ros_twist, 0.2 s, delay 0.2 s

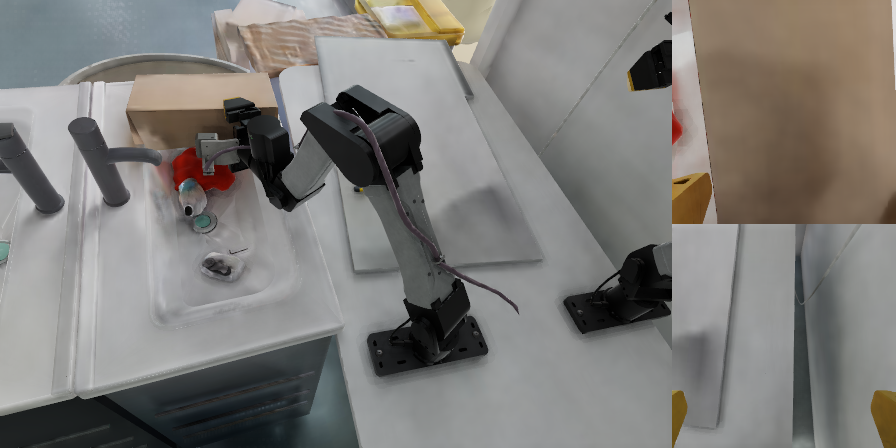R 275 -240 310, 45 1 -89, 1 -100 -1, 94. L 500 476 80, 91 39 -14, 18 -7 98, 82. Camera -171 467 663, 55 -22 -81, -22 -97 11

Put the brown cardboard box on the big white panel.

right_twist: {linear: {x: 0.000, y: 0.000, z: 0.000}, angular: {x: 0.00, y: 0.00, z: 0.00}}
right_gripper: {position: 0.094}
left_twist: {linear: {x: 0.000, y: 0.000, z: 0.000}, angular: {x: 0.00, y: 0.00, z: 0.00}}
left_gripper: {position: 0.041}
